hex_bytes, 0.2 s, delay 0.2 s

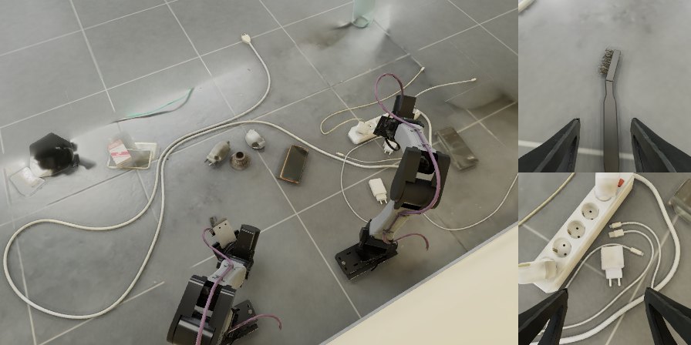R 475 949 669, 31 81 50, 87 -2 -50, 70. L -117 1052 311, -40 72 57, 84 3 55, 45. Camera 1090, 0 88 47, 100 0 0

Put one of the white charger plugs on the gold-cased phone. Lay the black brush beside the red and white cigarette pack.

70882A9727F68058073B8800800800800800800810
